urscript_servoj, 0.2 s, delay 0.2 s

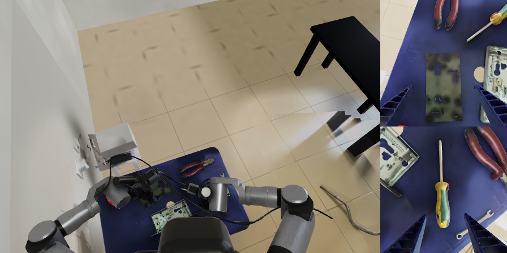R joints -67 -50 78 -112 -51 68 -77, 355 -101 87, 25 15 -96, 93 -32 19, 62. L joints -38 63 -52 -103 66 43 100, 399 155 90, 31 -45 -83, -82 -57 0, 103. Camera 50 -15 1295, 49 -1 -87, -3 -100 0
servoj([-1.1608, -0.8680, 1.3687, -1.9546, -0.8820, 1.1913, -1.3447]) # right
rq_move(101) # right
servoj([-0.6656, 1.1027, -0.9104, -1.8060, 1.1600, 0.7466, 1.7408]) # left
rq_move(2) # left

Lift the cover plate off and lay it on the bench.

servoj([-1.1625, -0.8870, 1.3427, -1.9908, -0.8985, 1.2198, -1.3442]) # right
rq_move(0) # left
